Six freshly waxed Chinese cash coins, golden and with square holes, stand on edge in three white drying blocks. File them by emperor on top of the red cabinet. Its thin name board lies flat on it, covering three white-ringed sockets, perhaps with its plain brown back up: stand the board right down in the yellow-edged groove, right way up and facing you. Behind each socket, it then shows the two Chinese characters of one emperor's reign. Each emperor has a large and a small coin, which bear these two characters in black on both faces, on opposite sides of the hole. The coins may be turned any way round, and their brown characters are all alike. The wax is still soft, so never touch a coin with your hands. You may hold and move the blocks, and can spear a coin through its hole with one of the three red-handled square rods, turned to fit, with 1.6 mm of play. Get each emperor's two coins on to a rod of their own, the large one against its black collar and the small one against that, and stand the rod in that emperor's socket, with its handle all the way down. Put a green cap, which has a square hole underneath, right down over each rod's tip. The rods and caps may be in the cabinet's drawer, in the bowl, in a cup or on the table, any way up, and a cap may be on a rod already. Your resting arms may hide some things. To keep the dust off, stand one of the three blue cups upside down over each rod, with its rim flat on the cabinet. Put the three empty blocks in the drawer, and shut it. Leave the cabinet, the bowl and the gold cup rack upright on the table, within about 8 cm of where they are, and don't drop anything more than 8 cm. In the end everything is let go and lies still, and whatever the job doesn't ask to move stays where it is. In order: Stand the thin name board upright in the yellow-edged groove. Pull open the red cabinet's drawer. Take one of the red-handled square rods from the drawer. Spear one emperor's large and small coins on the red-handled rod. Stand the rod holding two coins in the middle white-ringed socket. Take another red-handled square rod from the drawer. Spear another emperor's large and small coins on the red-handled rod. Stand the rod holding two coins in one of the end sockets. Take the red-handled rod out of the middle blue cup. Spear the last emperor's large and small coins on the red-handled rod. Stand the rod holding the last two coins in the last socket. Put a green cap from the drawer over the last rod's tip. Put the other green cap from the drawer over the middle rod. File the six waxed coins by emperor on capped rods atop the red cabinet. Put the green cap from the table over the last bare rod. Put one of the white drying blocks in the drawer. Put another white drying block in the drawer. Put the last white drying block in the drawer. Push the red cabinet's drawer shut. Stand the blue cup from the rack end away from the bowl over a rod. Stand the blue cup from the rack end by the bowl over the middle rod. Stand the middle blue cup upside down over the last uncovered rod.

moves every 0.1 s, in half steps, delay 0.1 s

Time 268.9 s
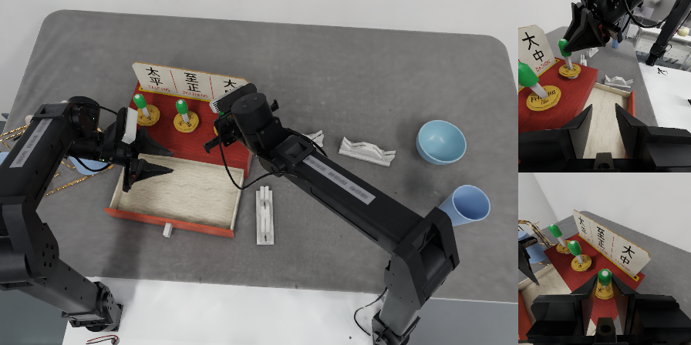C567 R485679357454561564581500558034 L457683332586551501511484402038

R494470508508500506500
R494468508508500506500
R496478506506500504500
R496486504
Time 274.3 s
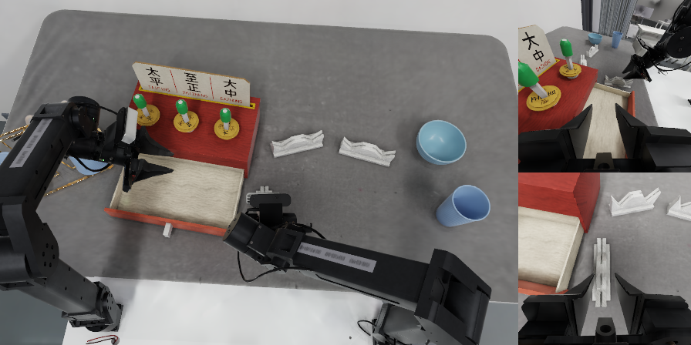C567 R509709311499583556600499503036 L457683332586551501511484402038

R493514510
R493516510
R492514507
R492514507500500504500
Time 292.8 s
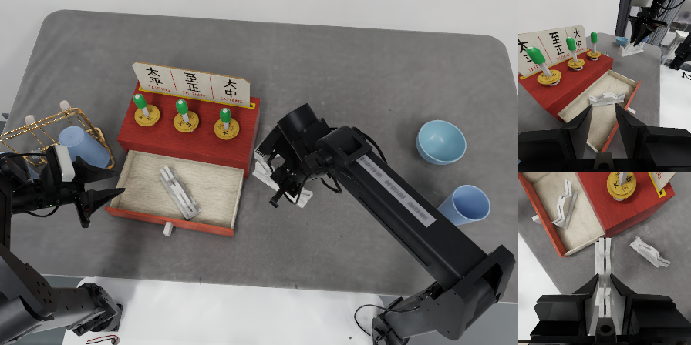C567 R511683322474595517561503579020 L432683321579549536545492411038

R432480490508520500490
R432482490506520502490
R434480490506520502490
R434480492506518502490
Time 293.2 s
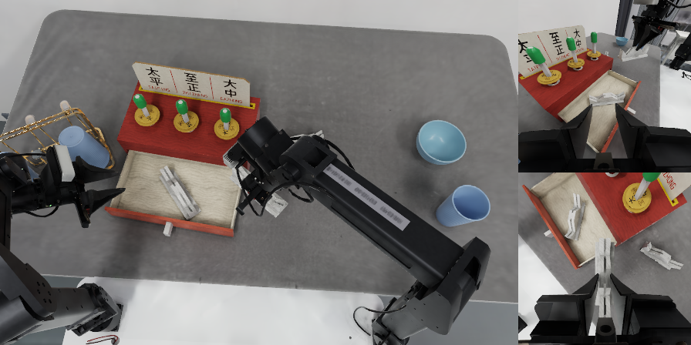C567 R498682318476595519568503573020 L432683321579549536545492411038

R434482492508518500490
R434484492508518500490
R440494500508518500490
R445500507508516502490
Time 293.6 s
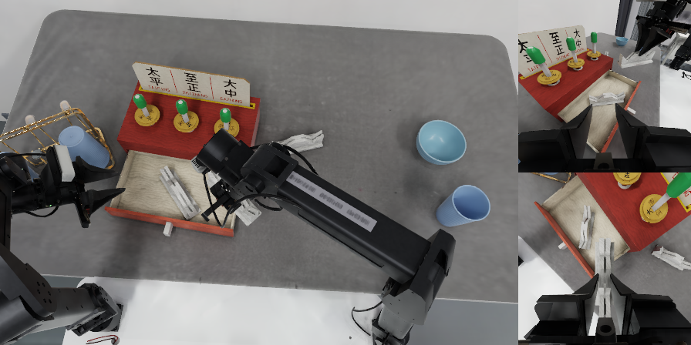C567 R485683314478595521574503567020 L432683321579549536545492411038

R451512519508516502490
R452518525508514502490
R456528537508512502490
R459534544510512503490
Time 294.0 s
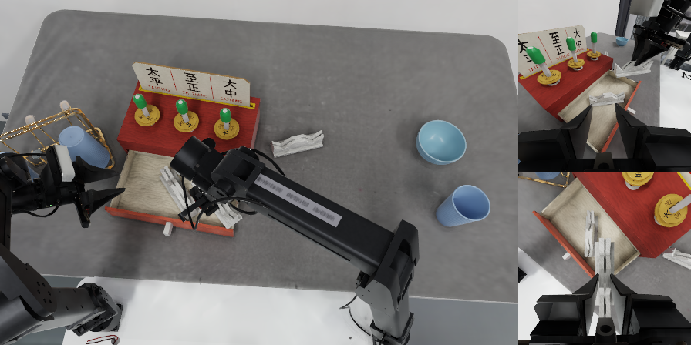C567 R478689316480596521578503563020 L432683321579549536545492411038

R463540544510510503490
R467542544510510505490
R476542537510506505490
R484540529512504505490
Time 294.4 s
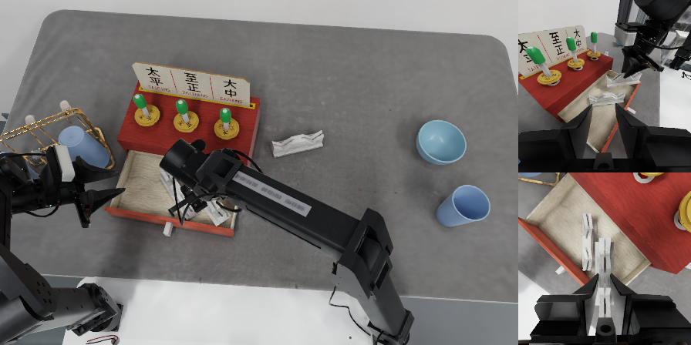C567 R473699320481596522580502559020 L432683321579549536545492411038

R491528521510504503490
R493522518510502503490
R493518518510502503490
R493514518510502503490
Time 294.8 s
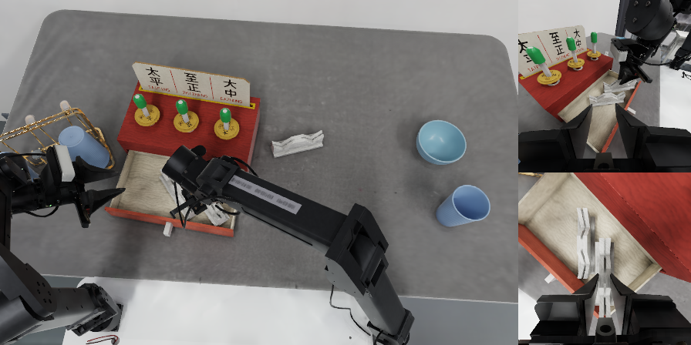C567 R473707321481596522581502559020 L432683321579549536545492411038

R493508520510502505490
R495506520510502503490
R495502518508502502490
R493502518508502502490
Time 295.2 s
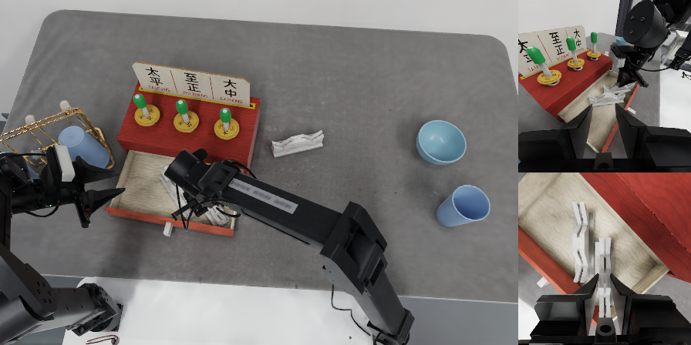C567 R473710321481595523581502559020 L432683321579549536545492411038

R495506516508502502490
R497510514508502500490
R499510512506502500490
R499506510
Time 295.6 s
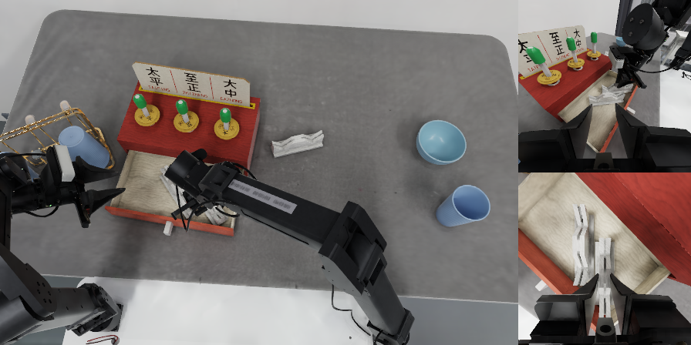C567 R472711322480595526581501559020 L432683321579549536545492411038

R500504508
R500504508
R500504508
R500504506
R500504506
R500504506
R500504506
R500504506502500500514
R500504506502500500511
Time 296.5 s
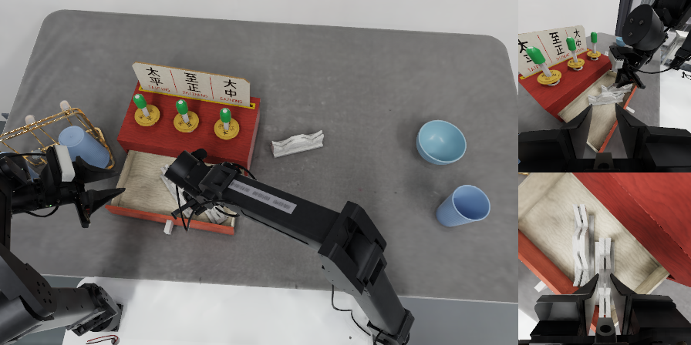C567 R472711323480594526581502559022 L432683321579549536545492411038

R502502506502500498508
R500490504
R498490502
R500492500
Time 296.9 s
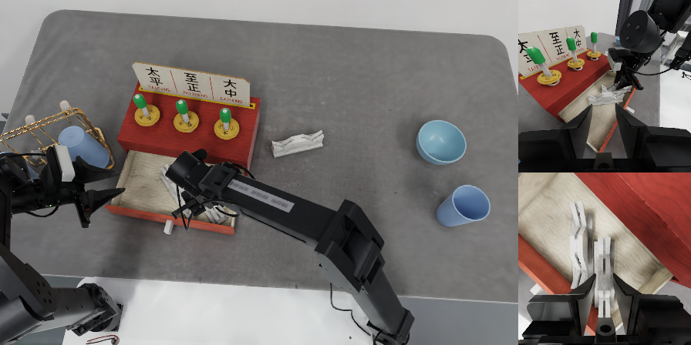C567 R472713323480595526581501558030 L432683321579549536545492411038

R500494500 L526494504498504506500
R500494500 L554486507493508512500
R502466498 L560486510491508513500
R502438498 L551490511489506513500
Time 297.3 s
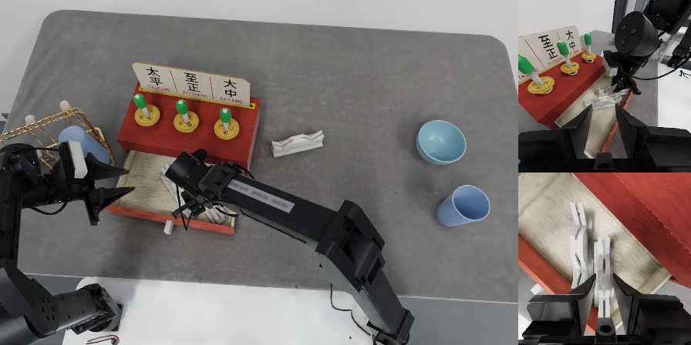C567 R472709323480595526581501558030 L442681321579554529540492409038

R502438498 L535492512491502511500
R525456491502500502500 L543488513491504511500
R545470483 L553486513491506515500
R557476481504500502500 L561482516491508515500
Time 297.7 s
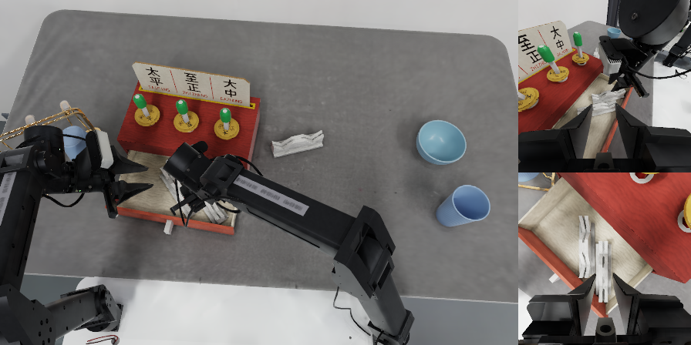C567 R476700321479594527581501558030 L451679322576561522535489407038

R561484482506500504500 L561482518491506515500
R561500482506500504500 L561484518491506515500
R559506486506498504500 L561486518491506517500
R559514486508498504500 L561488520493506516500
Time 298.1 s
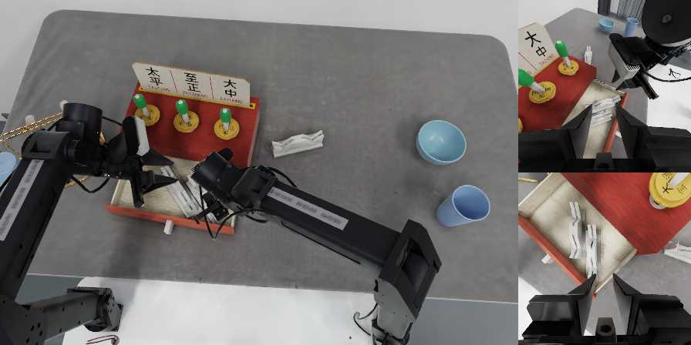C567 R490699316477593530581501559030 L465675325571570511528487405038

R557520485508498506500 L561492520495504516500
R553526485506498506500 L561500526497502516500
R551528487506498506500 L560504532499502514500
R547534487506498506500 L560508538501500512500
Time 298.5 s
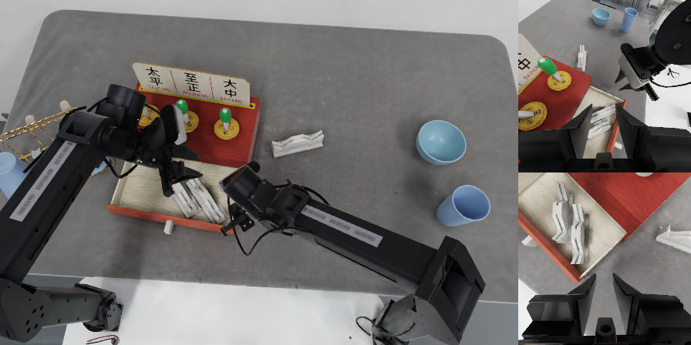C567 R502705313476591533581500559030 L478675328565576506525486404038

R545538487506498506500 L562510540503500512500
R543542487506498506500 L564510542505498510500
R541544486506498508500 L562510542507498510500
R520524495504498506500 L561510544507498508500
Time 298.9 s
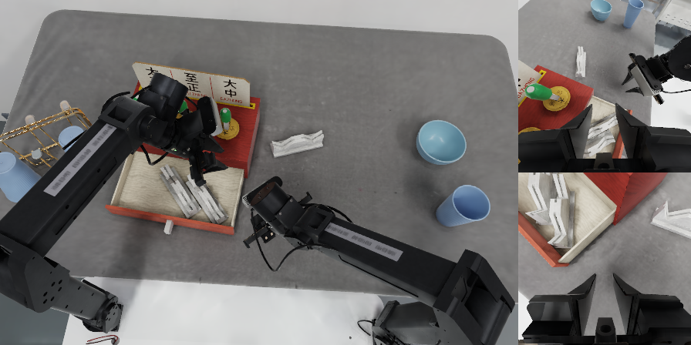C567 R512713310475590535580499559030 L490677333559580505524489404038

R500504502502498506500 L563510544507498508500
R492496504 L564510542508496506500
R496498502 L566510542510496505500
L563512544510496505500
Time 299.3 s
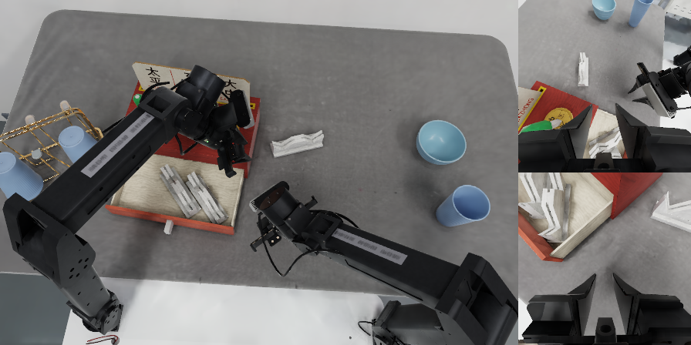C567 R512713310473589536580500560030 L500679339556583507524492403038

L561514546510496503500
L551524547510496503500
L545530551508496500500
L537540556508496500500
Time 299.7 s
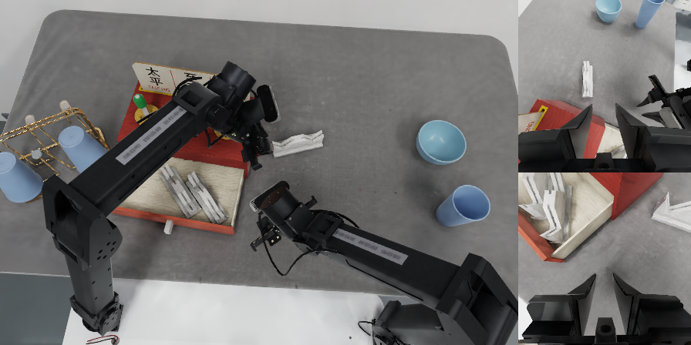C567 R512713310472589536580501560030 L510684345554583510524495403038

L533546558508496498500
L531548558508496498500
L528548560508496498500
L517530543506496498500
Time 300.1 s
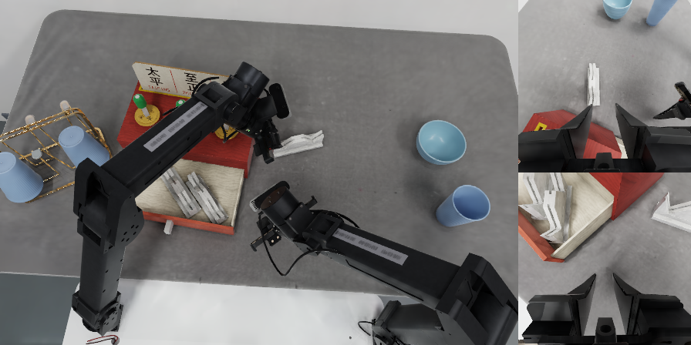C567 R512713310472589536580501560030 L516694354554583512525497403038

L516526537506498498500
L520526539508498498500
L520532539506498498500
L512524529
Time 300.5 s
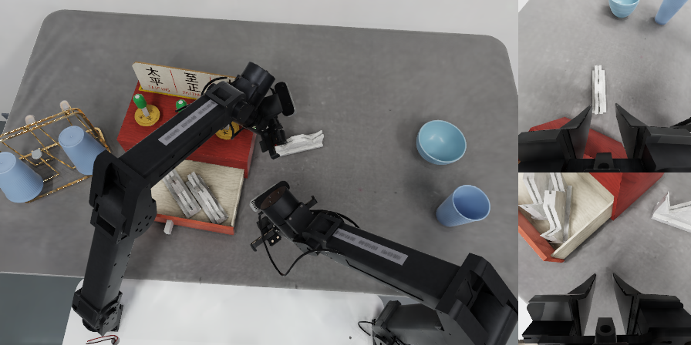C567 R512713310472589536580501560030 L519699358554583512526498403038

L513516523
L515516521506498500500
L515520521
L513520519
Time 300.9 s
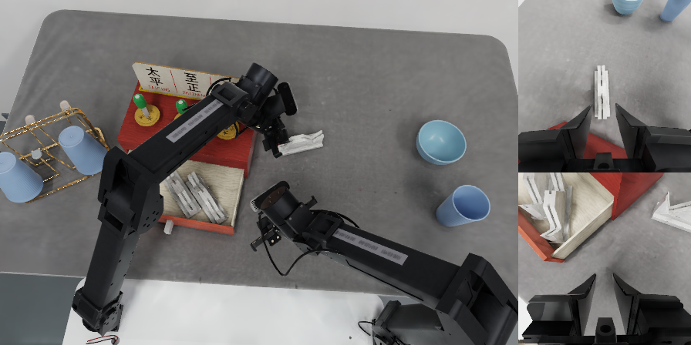C567 R512713310472589536580501560030 L520702360554583513526498403038

L513516517
L513516517
L513516517
L511516515
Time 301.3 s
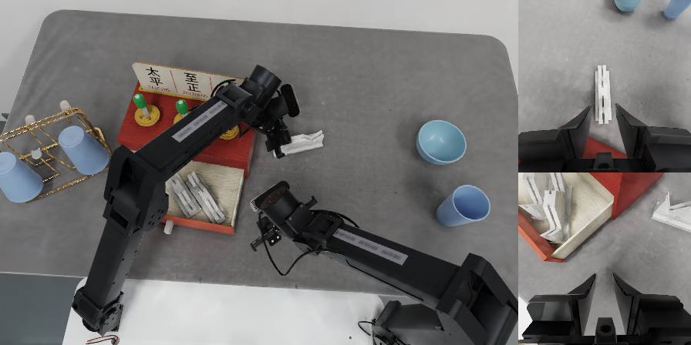C567 R512713310472589536580501560030 L522704361554583513525499403038

L509510515
L505506512
L503506512
L503506512
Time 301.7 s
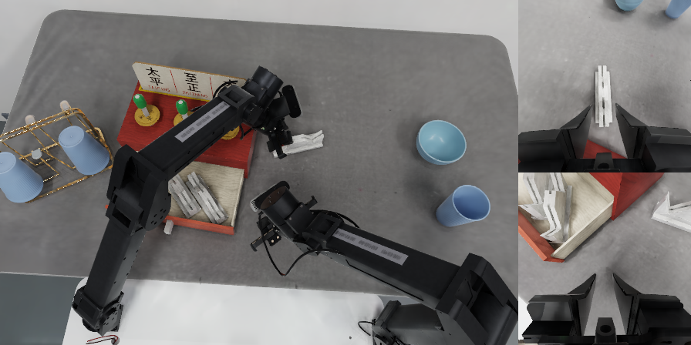C567 R512713310472589536580501560030 L522705361554583513525499403038

L503506510
L503506510
L504504508
L502504504
hold
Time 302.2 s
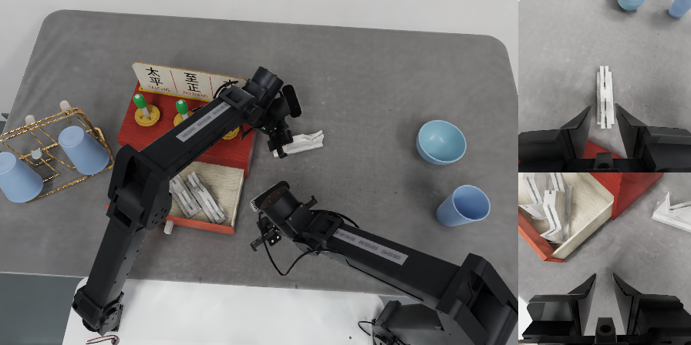C567 R512713310472589536580501560030 L523706362554583515526500404038

hold
hold
hold
L512514501
L522524501
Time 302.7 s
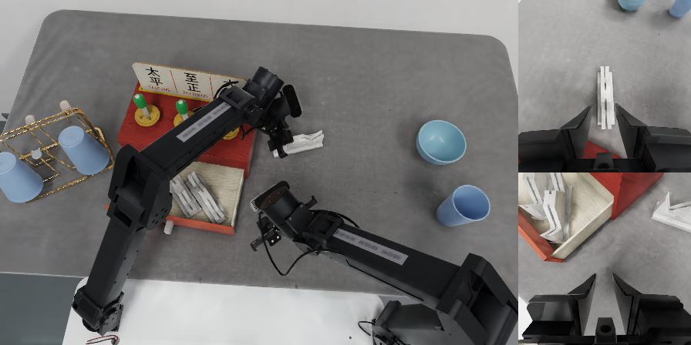C567 R512713310472589536580501560030 L523706363554583515527501404038

L524528499
L514516501
L510510505
L510512507
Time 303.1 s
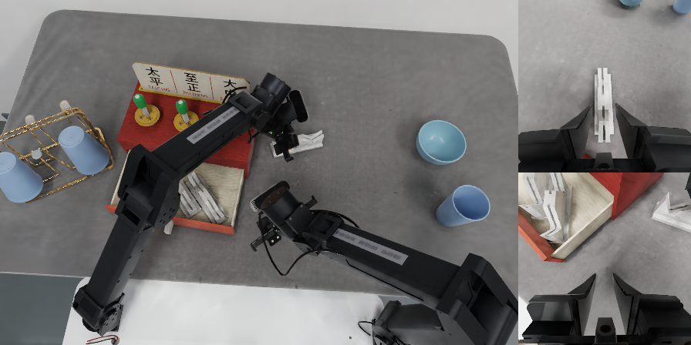C567 R512713310472589536580501560030 L527710362554583515526500404038

L510516505
L510516501
L510512503
L506506502
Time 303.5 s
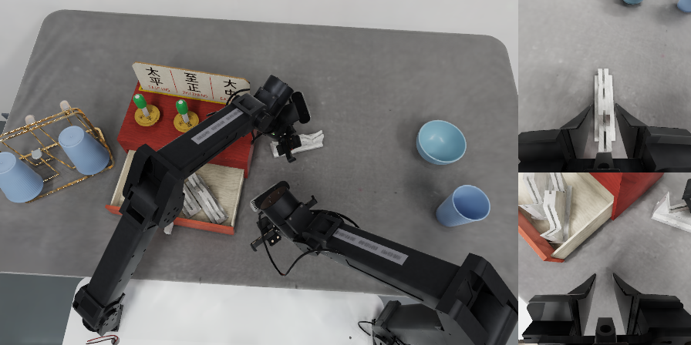C567 R512713310472589536580501560030 L529713363554583515526500404038

L504508502
L506510504
L504508502500500498468
L502504500500500498468
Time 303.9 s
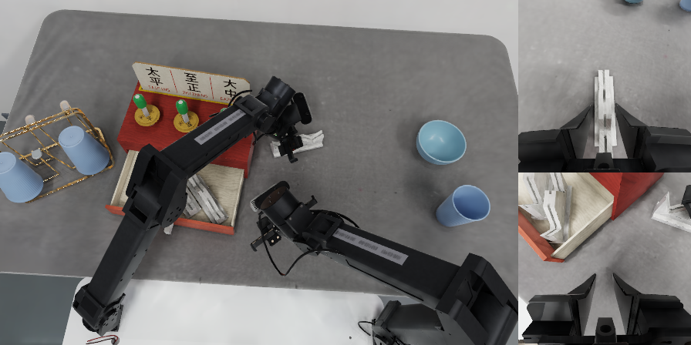C567 R512713310472589536580501560030 L530715363554583515526501404023

L500500500500500500481
L500500500500500500487
L500500500500500500487
L500500500500500500487
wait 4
R500498500510498507500 L498470496
R498498500519496513500 L496440494500498500490
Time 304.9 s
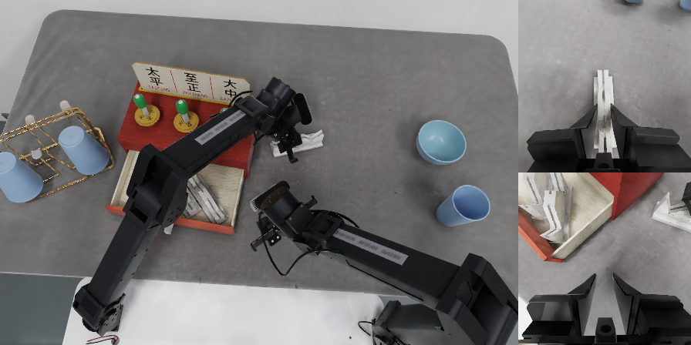C567 R512713310471588537580501560030 L529714363554583515527500404020

R496496504521496515500 L496424492
R494494508513498509500 L495412484502496496490
R494494506508500504500 L490416471502494496490
R498496502 L486420463500492498490
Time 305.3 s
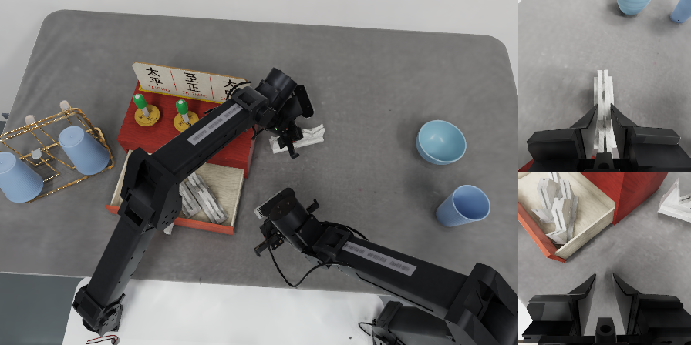C567 R511713310464583543578502562030 L528701360553583517529500404020

L491444475500494498490
L491446475500494498490
L486440471500492498490
L482424463500490498490
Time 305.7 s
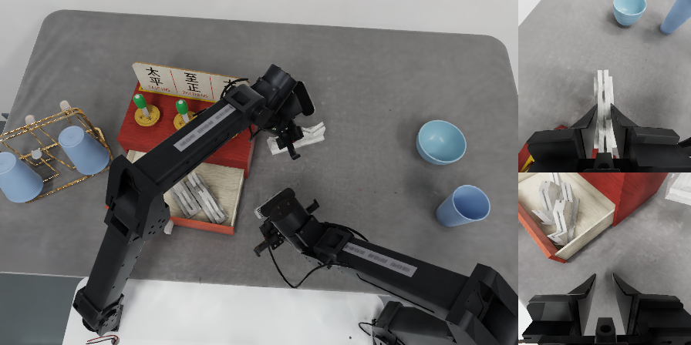C567 R511713310464582544578501562030 L526692355552584518534500406020

L492436473502494496490
L486444473500490498490
L474446470500484500490
L474440468500484498490
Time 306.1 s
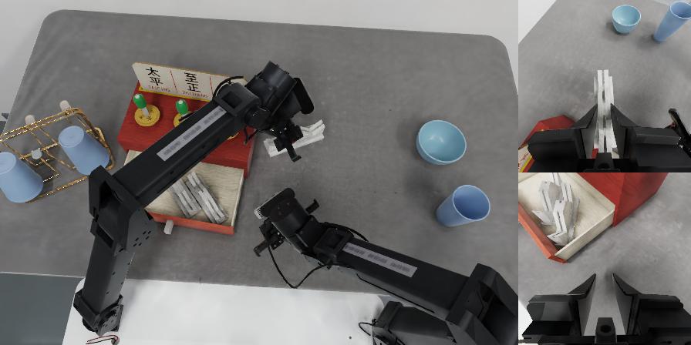C567 R511713310464582544578501562030 L522680349550583523541500409020

L466440470502478496490
L452452469502472498490
L440464472502462498490
L435470478502458496490
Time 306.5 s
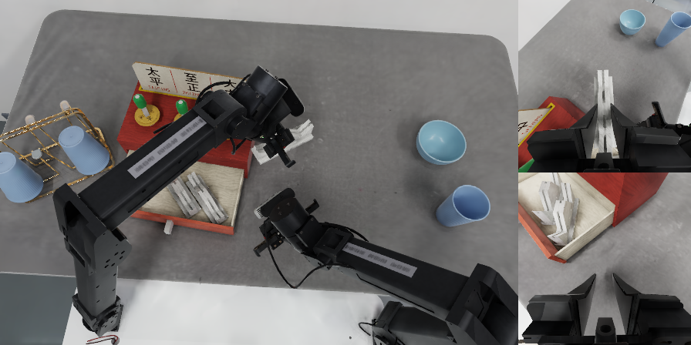C567 R511713310464582544578501562030 L512674342544584531557500418020

L433478482502454496490
L431478484504454496490
L431478482504454496490
L431478482504454496490
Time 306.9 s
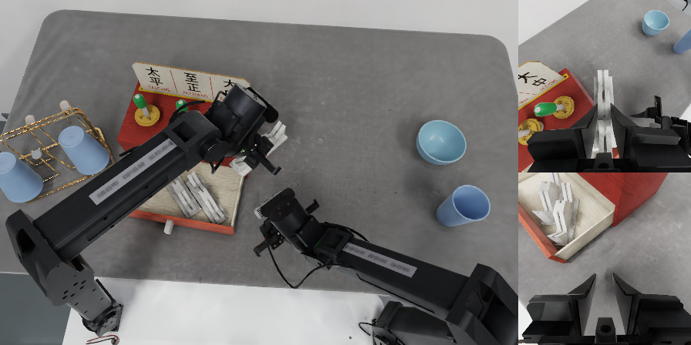C567 R511713310464582544578501562030 L499672337534584542578501437020

L429480482504452496490
L427482482504452496490
L425482479504452498490
L423482479504452498490
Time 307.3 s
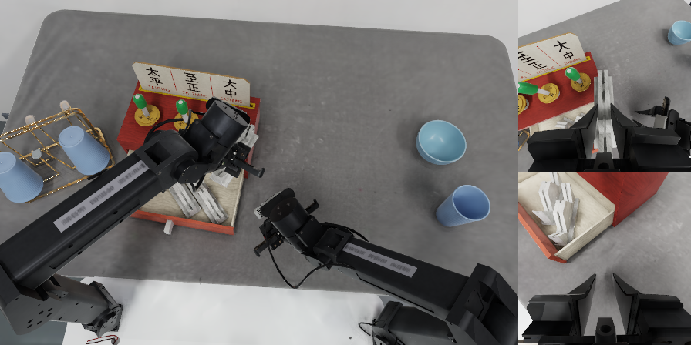C567 R511713310464582544578501562030 L486670332521583551592501462020

L421484479504452498490
L419484479504452498490
L419484479504452500490
L419484477504452500490
